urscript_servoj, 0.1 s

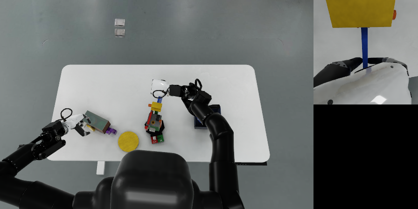R joints 83 -3 -21 33 -115 -11 29, 549 -52 131, 20 -4 -98, 28 96 1, 7, tips -20 121 198, -21 156 219, -32 110 174, -53 115 167, -72 125 156. L joints -56 67 0 -96 59 -3 14, 363 307 141, -13 -61 -78, 96 10 -24, 52, tips 30 106 190, 31 191 199, 39 126 149, 60 131 142, 82 135 135. Camera 15 -40 1221, 40 1 -92, -2 -100 -2
servoj([1.4431, -0.0575, -0.3603, 0.5831, -2.0155, -0.1998, 0.4997]) # right
rq_move(235) # right
set_thumb([-0.020, 0.121, 0.198]) # right
set_index([-0.021, 0.156, 0.219]) # right
set_middle([-0.032, 0.110, 0.174]) # right
set_ring([-0.053, 0.115, 0.167]) # right
set_little([-0.072, 0.125, 0.156]) # right
servoj([-0.9752, 1.1632, 0.0023, -1.6821, 1.0223, -0.0579, 0.2498]) # left
rq_move(98) # left
set_thumb([0.030, 0.106, 0.190]) # left
set_index([0.031, 0.191, 0.199]) # left
set_middle([0.039, 0.126, 0.149]) # left
set_ring([0.060, 0.131, 0.142]) # left
set_little([0.082, 0.135, 0.135]) # left

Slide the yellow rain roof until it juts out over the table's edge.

rq_move(255) # right
servoj([-0.9434, 1.1705, 0.0047, -1.6022, 0.9807, -0.0702, 0.1635]) # left
rq_move(68) # left
set_thumb([0.029, 0.105, 0.190]) # left
set_index([0.031, 0.193, 0.198]) # left
